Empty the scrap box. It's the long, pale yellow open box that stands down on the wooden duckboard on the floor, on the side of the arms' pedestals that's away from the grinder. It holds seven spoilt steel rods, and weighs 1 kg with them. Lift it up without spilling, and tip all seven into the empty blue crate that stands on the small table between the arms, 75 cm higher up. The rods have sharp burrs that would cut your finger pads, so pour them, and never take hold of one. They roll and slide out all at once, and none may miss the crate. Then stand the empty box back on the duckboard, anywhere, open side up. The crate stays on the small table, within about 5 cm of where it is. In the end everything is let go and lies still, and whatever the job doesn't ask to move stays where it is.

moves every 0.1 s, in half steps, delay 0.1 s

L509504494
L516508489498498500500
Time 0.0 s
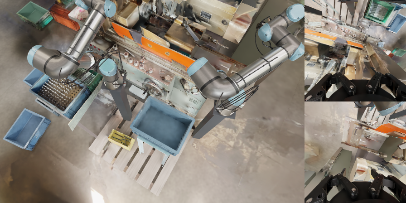C568 R678738459513588545403501526088 L436733521512586550403499524088

L536518474498494500500
L552528461496492501500
L576540443496488501500
L593550428494484501500
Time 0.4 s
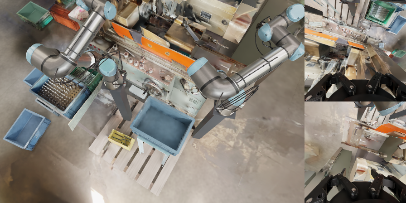C568 R678738459513588545403501526088 L440735519511586550403500522088

L607556413494482501500
L613560402494480501500
L616562393494480501500
L615562387494480501500
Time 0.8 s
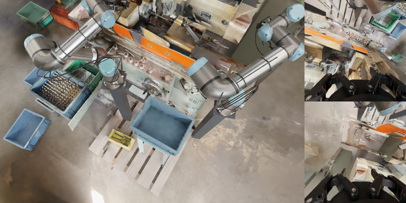C568 R678738459513588545403501526088 L452742509507588548401500515088

L616564379492478501500
L615566373492478501500
L613568361492476501500
L613570353492476501500
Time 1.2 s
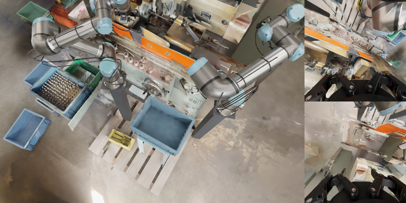C568 R678738459513588545403501526088 L467749494503589545400500506088

L609572342492474501500
L608574332490474500500
L600574321490474500500
L594576314490474500500
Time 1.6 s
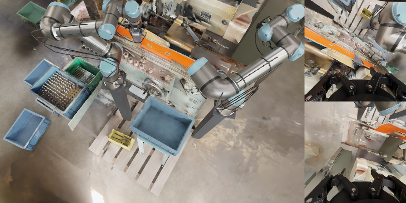C568 R678738459513588545403501526088 L482759474498591541400500495088

L583576308490472500500
L576576301490472500500
L563576295490472500500
L554576292489472498500
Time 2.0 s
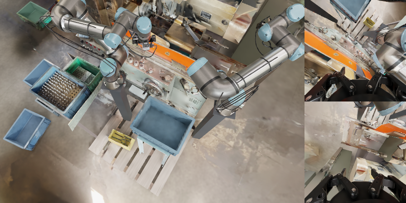C568 R678738459513588545403501526088 L493768451494593536401500483088

L541576288489472498500
L529576286489472498500
L515576285489472498500
L502578285491472497500
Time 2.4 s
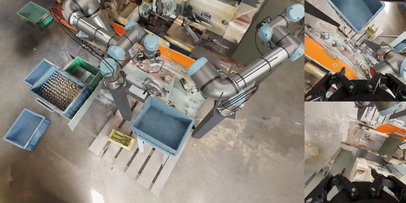C568 R678738459513588545403501526088 L498777425491595531404500472088

L484578286491472497500
L470580286491472497500
L451580291491472497500
L437582296491472497500
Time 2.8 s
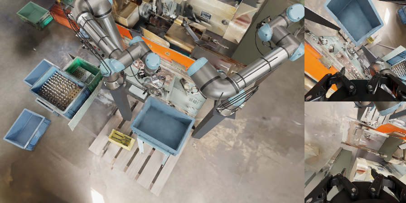C568 R678738459513588545403501526088 L497786399489596526408500461088

L420584302493472497500
L407586311493472497500
L391590320493472497500
L380592328493472497500
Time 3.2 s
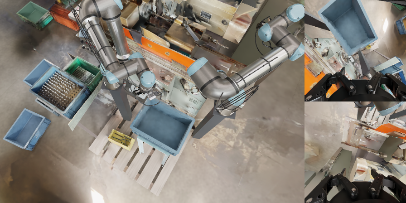C568 R678738459513588545403501526088 L487797376488597522413500450088

L369596337495474497500
L361598347495474497500
L354602358495474497500
L350608365495474497500
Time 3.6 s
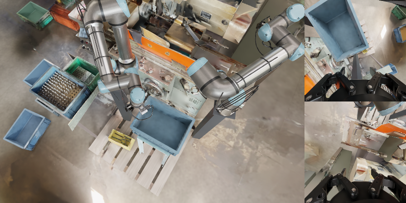C568 R678738459513588545403501526088 L472808356487598518419500441088

L345614376495476497500
L345620384497476496500
L344630394498478498500
L346638402498478498500
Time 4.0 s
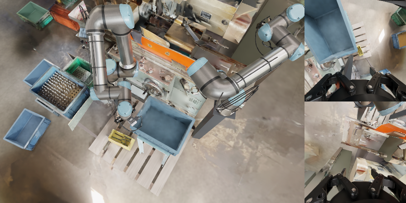C568 R678738459513588545403501526088 L454822341487598515426500433088

L352650413498478498500
L357658423498478498500
L369672433498478498500
L379680441500478498500
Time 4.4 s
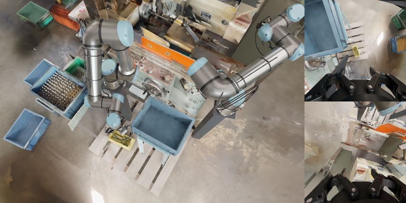C568 R678738459513588545403501526088 L437840330486598512432500426088

L391692453500480498500
L402700462500480500500
L416708471500482500500
L425712478500482500500
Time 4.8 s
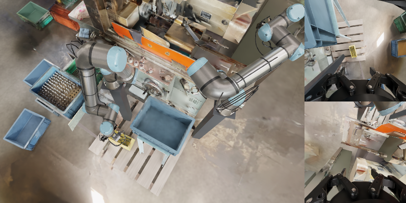C568 R678738459513588545403501526088 L424863324486598511439500421088

L437716486500484500500
L446720491500484500500
L455722497500486500500
L464726502500486500500
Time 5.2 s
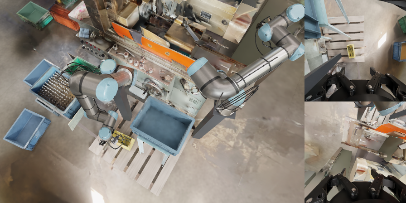C568 R678738459513588545403501526088 L417889322485598510445500417088

L471726507500488500500
L475728510498488500500
L482728515498488500500
L485728517500490500500
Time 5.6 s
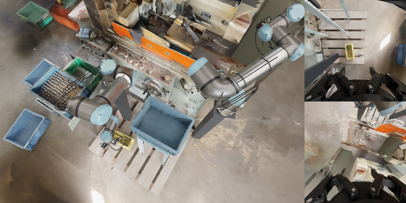C568 R678738459513588545403501526088 L413913322485598509449500414088

L489728520500490500500
L491728522500490500500
L494728523500492500500
L496728525500492500500
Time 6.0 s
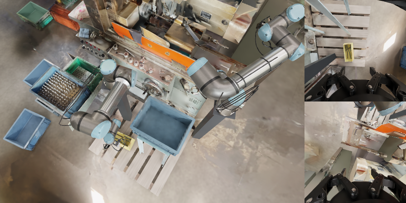C568 R678738459513588545403501526088 L412943324485598508453500412088

L498730527500492500500
L500730526500492500500
L501728528500494500500
L501728528
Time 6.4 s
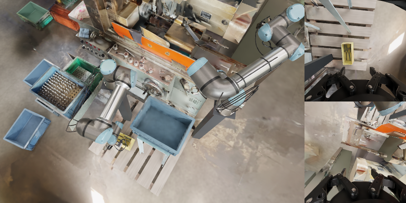C568 R678738459513588545403501526088 L412971327485598508456500410088

L501728530500496500500
L501726530
L499726531500496500500
L499726531
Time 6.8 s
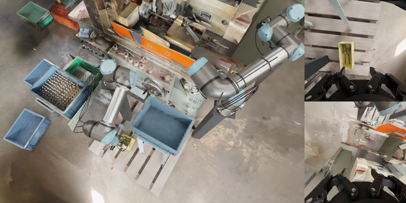C568 R678738459513588545403501526088 L412998330484598508457500410088

L497716529
L494708527
L494680525
L491656522
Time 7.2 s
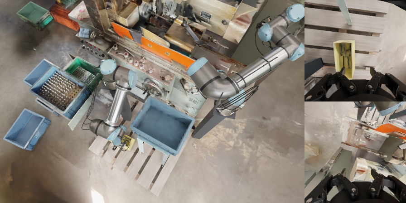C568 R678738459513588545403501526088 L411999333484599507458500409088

L493618517
L494588513
L495556509
L497534507
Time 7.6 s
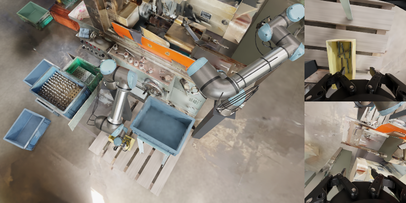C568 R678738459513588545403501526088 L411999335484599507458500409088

L499518504
L498508502
L500504502
hold
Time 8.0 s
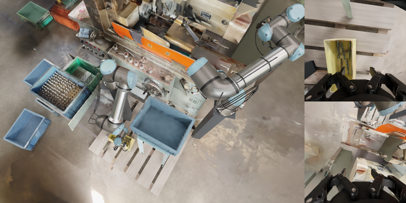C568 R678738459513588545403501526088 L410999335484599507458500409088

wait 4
L496510503
L492522503
L489538506
L485550509
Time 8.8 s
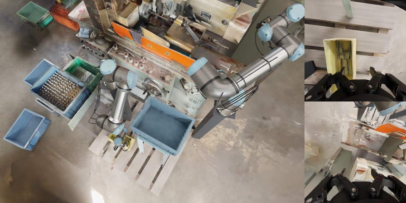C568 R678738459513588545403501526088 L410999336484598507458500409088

L482560511
L480566514
L480566514
L480566514
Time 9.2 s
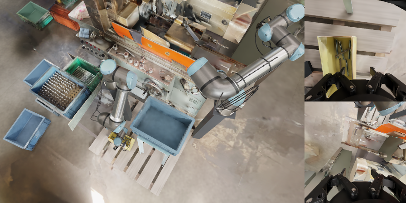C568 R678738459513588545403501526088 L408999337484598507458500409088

L484556511500498500460
L487546508500498500460
L491530506500500500460
L494518503
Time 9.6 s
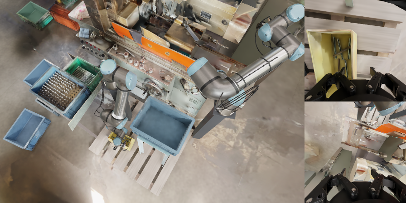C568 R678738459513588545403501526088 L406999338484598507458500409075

L498508502500500500460
L498502500500500500460
L500498500500500500460
L500498500500500500460
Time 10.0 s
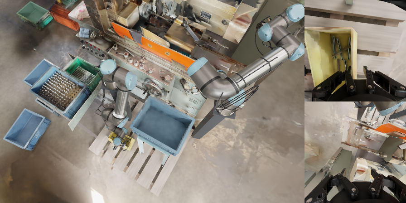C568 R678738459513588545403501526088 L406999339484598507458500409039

L500496500500500500461
L499496496500500500476
L497496494500500500489
L499496496500500500493
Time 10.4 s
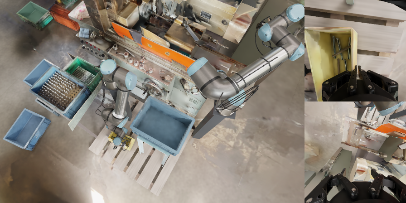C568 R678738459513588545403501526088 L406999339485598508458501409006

L499496496500500500494
L499498496498500500494
L497498496498500500494
L497498494
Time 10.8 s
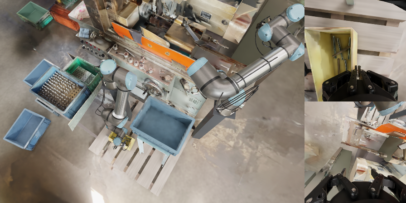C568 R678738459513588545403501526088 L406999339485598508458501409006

L497498496
hold
hold
hold
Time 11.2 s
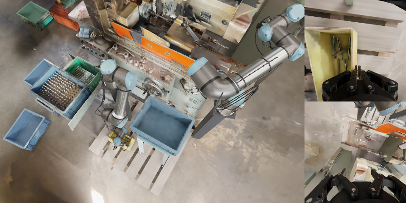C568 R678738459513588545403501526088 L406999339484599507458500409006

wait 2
L502494500
L502488500
L501466496502502500494
L499446492
L497404484504506499494
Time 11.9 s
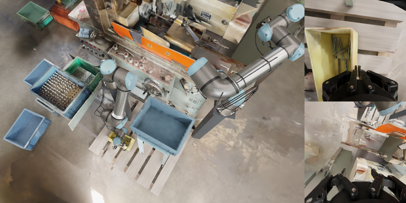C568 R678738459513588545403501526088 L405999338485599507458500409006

L494370477504510499494
L490334467504518499494
L485308460504526497494
L483290456504532497494
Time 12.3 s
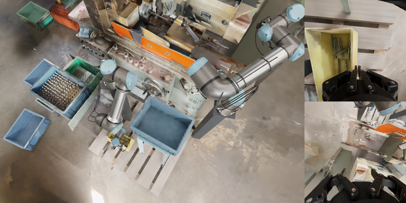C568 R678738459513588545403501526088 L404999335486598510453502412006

L480280453504538497494
L478276451502542498494
L475274449502546500494
L473274450502550500494
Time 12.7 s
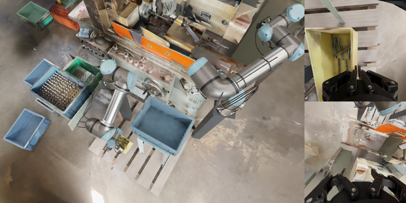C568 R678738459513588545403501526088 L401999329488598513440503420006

L474274452502554500494
L474274456502556500494
L475274458500556500494
L477274459500558500494
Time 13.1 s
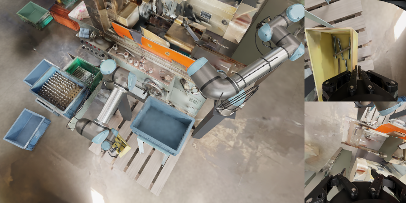C568 R678738459513588545403501526088 L398985322491598516424504436006

L478274463500558500494
L480274467500558500494
L481272469500560500494
L483272472500560500494
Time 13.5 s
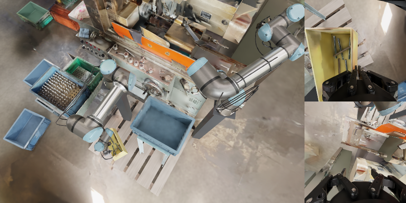C568 R678738459513588545403501526088 L395958318495598517410503456006

L484272474500560500494
L486272480500560500494
L489270482500560500494
L493270485500560498494
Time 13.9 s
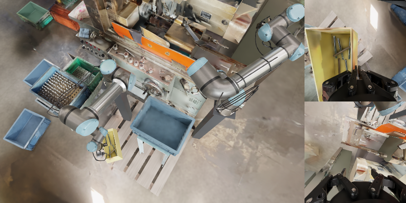C568 R678738459513588545403501526088 L393930314499598517402503479006

L498270488500560498494
L503270491500562498494
L505270495502562500494
L510272496502562500494
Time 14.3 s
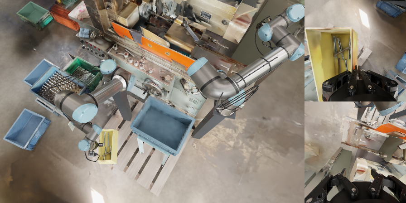C568 R678738459513588545403501526088 L392903312504598517400504505006

L514272500502562500494
L521272503500562500494
L527272506500562500494
L536274510500564500494
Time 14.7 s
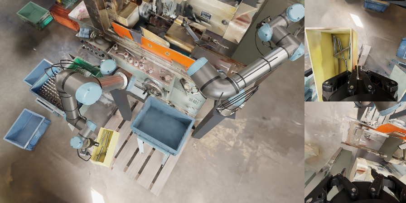C568 R678738459513588545403501526088 L393875312508598516405503530006

L545276515500566500494
L560282520500566500494
L573288524500568500494
L590298531502568500494
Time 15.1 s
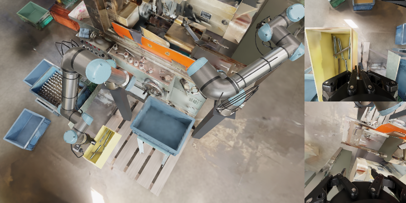C568 R678738459513588545403501526088 L398848313512598513417503555006

L605306535502570500494
L625320542502570502494
L638332548502570502494
L655350553504570501494
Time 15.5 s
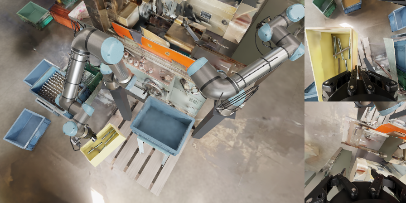C568 R678738459513588545403501526088 L411825318515598509436502577006

L665364555504568501494
L676384560506568501494
L683396565507566503494
L690412569511562502494
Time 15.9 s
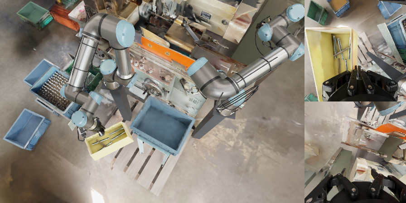C568 R678738459513588545403501526088 L431809324516598507460500592006

L695424575513560504494
L696436581517556503494
L699444586519554503494
L698454592523552502494
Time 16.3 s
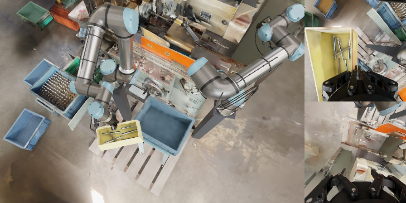C568 R678738459513588545403501526088 L454801333517598509484494599006

L699458596527550502494
L700468602531546501494
L701472608535544500494
L699480613540540497494
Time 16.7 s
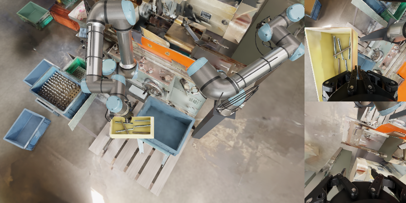C568 R678738459513588545403501526088 L478796344519597516505483598006

L700486618544540495494
L699492623547536492494
L697496625551536491494
L694500628555532489494
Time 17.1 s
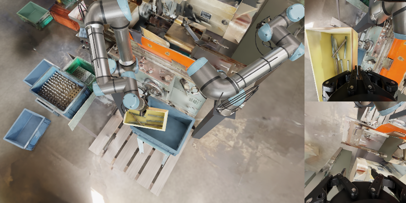C568 R678738459513588545403501526088 L502795358525592530519465592006

L692504630557532486494
L686510631560528482494
L682514630559528480494
L660516617556524481494
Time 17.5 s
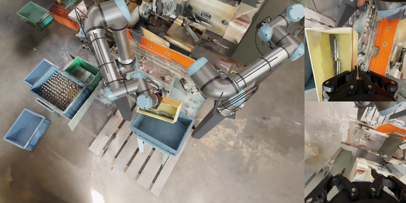C568 R678738459513588545403501526088 L525795373536581546527444578006

L640518606552520481494
L607516583542514485494
L580514566533510488494
L552510544521506492494
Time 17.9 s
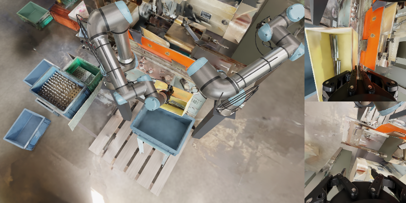C568 R678738459513588545403501526088 L541797385545568558528428563006

L531506527513504496494
L517504515508502497494
L510502509
L505502505
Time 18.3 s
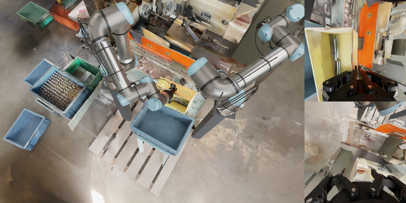C568 R678738459513588545403501526088 L544798388548564560527424559006

L503502504
L503502504
hold
hold
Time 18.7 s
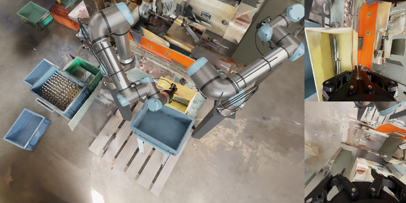C568 R678738459513588545403501526088 L545798389548563561527423558006

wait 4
L497498496504500499494
L497498494508500497494
L493498485517500493494
L492496475524502488494
